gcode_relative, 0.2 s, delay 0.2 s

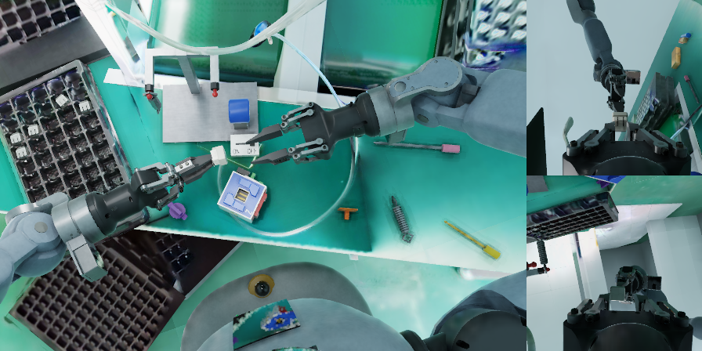R 344 -70 282, 6 99 -14, -97 9 23, 33. L 353 4 281, 13 -99 0, -27 -3 -96, 17. Camera 154 -17 1129, 17 -6 -98, -33 -94 0

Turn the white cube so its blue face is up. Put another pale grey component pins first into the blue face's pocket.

T1 G91 G1 X0.0 Y-0.5 Z1.2 A0.8 B0.4 C-0.8 S32.2
T2 G91 G1 X-2.8 Y-4.0 Z0.4 A-0.6 B0.3 C-0.3 S2.1
